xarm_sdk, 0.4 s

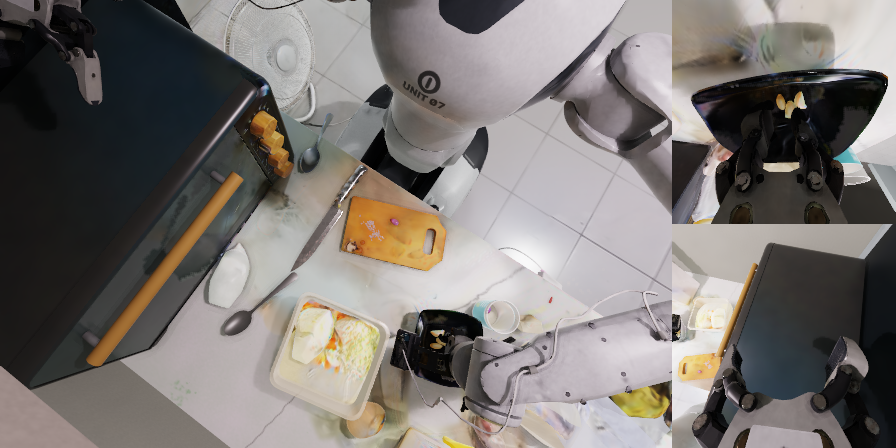R 456 -347 433, 80 20 -56, 26 -97 2, 120. L 426 315 33, 0 0 -100, -94 -34 0, 22. Camera 448 53 771, -15 -10 -98, -56 83 0
right.set_servo_cartesian([455.6, -346.6, 433.5, 177.7, -55.6, 16.9])
right.set_gripper_position(850)
left.set_servo_cartesian([426.5, 314.7, 32.7, -179.9, -0.1, -70.3])
left.set_gripper_position(155)

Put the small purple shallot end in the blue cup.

left.set_servo_cartesian([424.5, 311.5, 50.7, -179.7, -0.1, -70.3])
left.set_gripper_position(157)
